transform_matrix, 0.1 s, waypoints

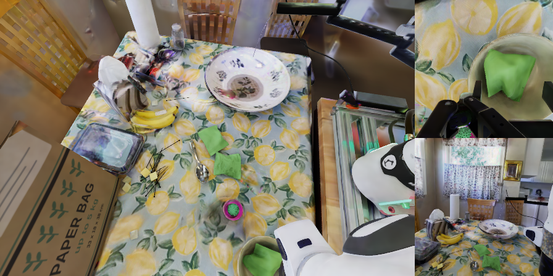R 263 263 108, -1 0 -100, 29 96 -1, 73. Camera 441 230 638, 9 -44 -89, -98 -20 1
matrix: -0.955 0.295 -0.015 0.263 0.295 0.955 -0.001 0.263 0.014 -0.005 -1.000 0.108; gripper: 0.073

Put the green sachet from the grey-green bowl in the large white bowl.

matrix: -0.980 0.198 0.001 0.272 0.198 0.980 -0.001 0.262 -0.001 -0.001 -1.000 0.070; gripper: 0.074
